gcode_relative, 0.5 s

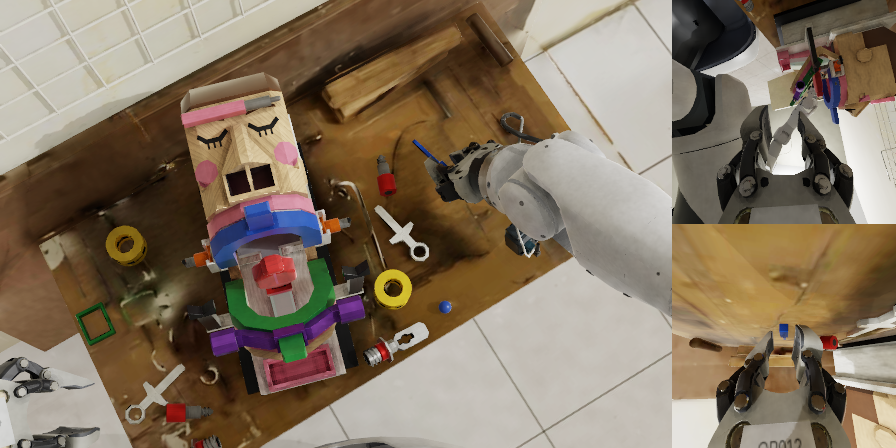R 497 -229 17, 44 23 -87, -47 88 0, 25. L 279 210 288, 1 -70 -72, 98 -13 15, 35. Camera 175 1 1114, 25 -6 -97, -25 -97 0

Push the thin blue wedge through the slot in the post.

T1 G91 G1 X-0.4 Y1.0 Z-0.2 A-0.1 B0.0 C0.6 S0.0
T2 G91 G1 X0.0 Y0.0 Z0.0 A0.0 B0.0 C0.0 S35.9
